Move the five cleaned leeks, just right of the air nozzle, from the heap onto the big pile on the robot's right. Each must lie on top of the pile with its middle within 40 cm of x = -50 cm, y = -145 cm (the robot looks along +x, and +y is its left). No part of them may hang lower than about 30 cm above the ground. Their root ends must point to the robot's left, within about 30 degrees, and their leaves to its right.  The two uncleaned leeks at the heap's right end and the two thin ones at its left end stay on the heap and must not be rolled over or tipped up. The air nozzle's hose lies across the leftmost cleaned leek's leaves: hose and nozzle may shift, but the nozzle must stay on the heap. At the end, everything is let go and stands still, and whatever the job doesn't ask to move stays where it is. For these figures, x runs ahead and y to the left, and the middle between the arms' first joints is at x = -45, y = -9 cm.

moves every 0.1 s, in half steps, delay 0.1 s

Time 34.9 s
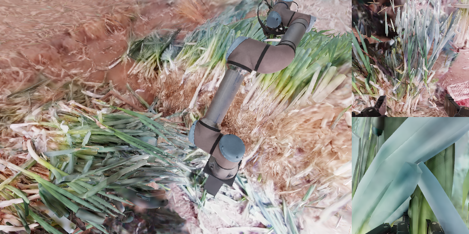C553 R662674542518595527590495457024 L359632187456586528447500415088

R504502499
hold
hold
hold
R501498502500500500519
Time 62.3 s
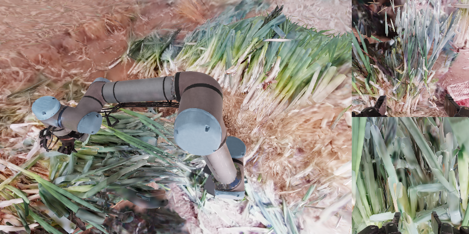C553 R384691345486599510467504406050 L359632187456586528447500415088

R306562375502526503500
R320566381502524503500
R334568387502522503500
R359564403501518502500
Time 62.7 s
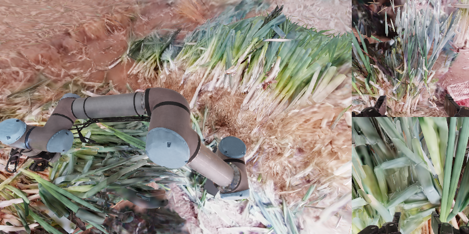C553 R361699330486598512457505410050 L359632187456586528447500415088

R380560415501514502500
R409548436500510500500
R432538452500508500500
R457526469
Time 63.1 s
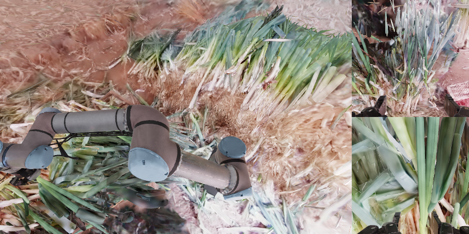C553 R347705321486598513452505412050 L359632187456586528447500415088

R475516481
R486508490
R494504495
R498502497
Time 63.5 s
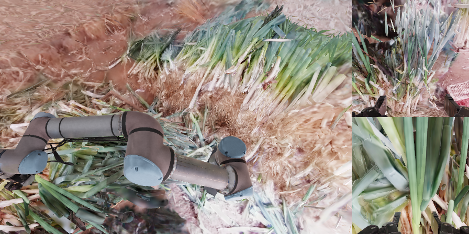C553 R344707318486598513451505413050 L359632187456586528447500415088

hold
hold
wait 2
R498512504
R495522506
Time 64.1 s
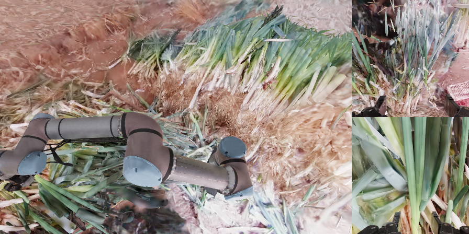C553 R344708318486598514451505413050 L359632187456586528447500415088

R485550510498500497500
R479580515495500493500
R477602519496500491500
R475608520494502492500
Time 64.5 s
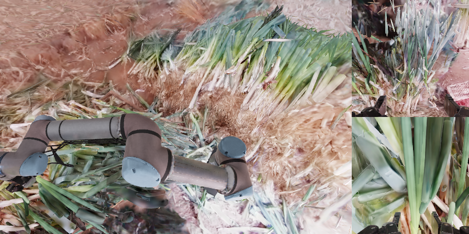C553 R342714319488598513451505413050 L359632187456586528447500415088

R481602515497502495500
R486594512
R491574508
R495560506
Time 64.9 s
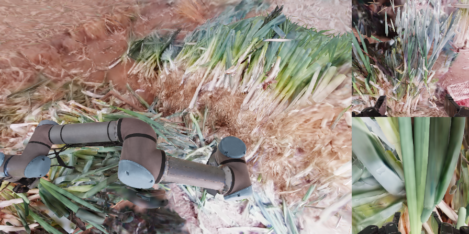C553 R340726320490599511451505413050 L359632187456586528447500415088

R497542507
R499526506
R499516506
R499510506
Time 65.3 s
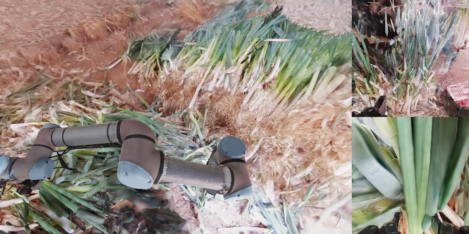C553 R340730320490599511451505413050 L359632187456586528447500415088

R501506504
R501504504
R500504503
hold
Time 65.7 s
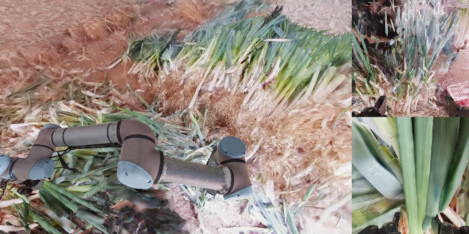C553 R340731320490599511451505413050 L359632187456586528447500415088

hold
hold
hold
hold
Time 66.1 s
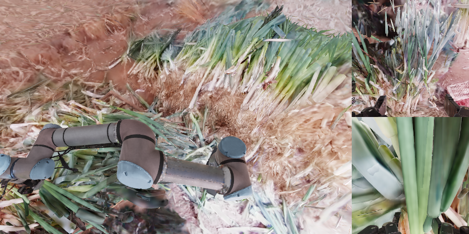C553 R340731321490599511451505413050 L359632187456586528447500415088

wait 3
R500498500500500500460
R500498500500500500460
R500498500500500500460
hold
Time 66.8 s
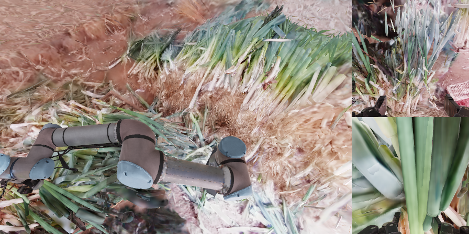C553 R340731321490599511451505413039 L359632187456586528447500415088

R500498500500500500461
R500500500500500500474
R502494499499500498478
R503486498499500498479
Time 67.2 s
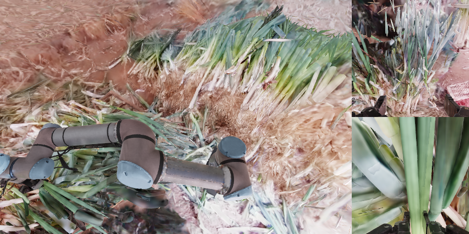C553 R339731321490599511451505413021 L359632187456586528447500415088

R507468495499498498480
R509450496500498500481
R520424501500498500483
R527400508500496500486
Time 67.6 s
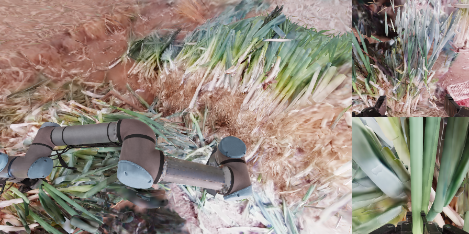C553 R340727320490599511451505413010 L359632187456586528447500415088

R537394515498496501491
R543394524498494501500
R500500500500500500500
R500500500
